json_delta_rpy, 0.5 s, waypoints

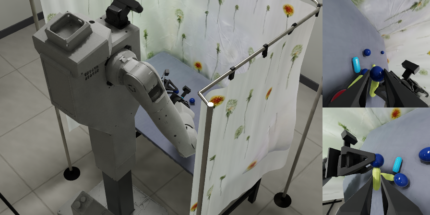R 516 26 77, 52 73 -45, 37 -67 -65, 18. L 558 47 91, 40 -87 -28, -18 -38 91, 33. Base. Head 0 57. Camera -998 -1182 1989, 53 45 -72, 65 -76 0

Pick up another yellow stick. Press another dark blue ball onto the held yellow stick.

{"right": {"position": {"x": 3.0, "y": -0.2, "z": 3.1}, "rotation": {"roll": 0.4, "pitch": -0.3, "yaw": -0.6}, "grip": 0.04}, "left": {"position": {"x": -0.3, "y": 0.6, "z": 0.0}, "rotation": {"roll": 0.0, "pitch": 0.1, "yaw": 0.0}, "grip": 0.57}, "base": {"forward": -0.1, "left": 0.0, "turn_left": 0.0}}
